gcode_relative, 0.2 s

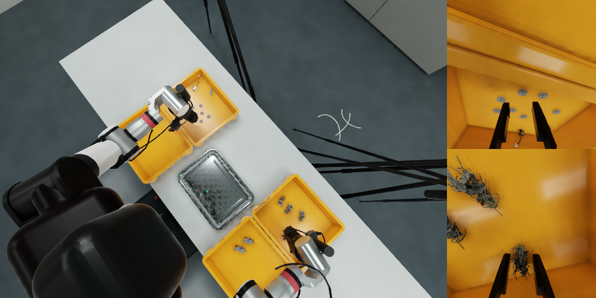R 388 -411 25, 17 -5 -98, -30 -95 0, 36. L 382 364 50, -9 -3 -100, -35 94 0, 32. Camera 301 -21 1019, 12 14 -98, 78 -63 0

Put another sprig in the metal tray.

T1 G91 G1 X-0.4 Y-0.2 Z-2.2 A0.1 B0.0 C0.3 S7.0
T2 G91 G1 X0.0 Y0.0 Z0.0 A0.0 B0.0 C0.0 S32.1
